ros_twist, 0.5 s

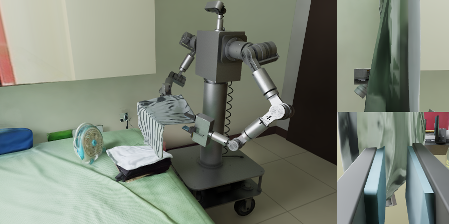R 318 -5 460, 12 99 7, 0 7 -100, 10. L 341 290 421, 50 -85 18, -2 19 98, 71. Camera 855 1408 923, -33 -88 -34, -94 35 0

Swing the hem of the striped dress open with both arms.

right_twist: {linear: {x: 0.000, y: 0.000, z: 0.000}, angular: {x: 0.00, y: 0.00, z: 0.00}}
right_gripper: {position: 0.000}
left_twist: {linear: {x: 0.005, y: -0.010, z: 0.004}, angular: {x: 0.02, y: 0.01, z: 0.00}}
left_gripper: {position: 0.070}
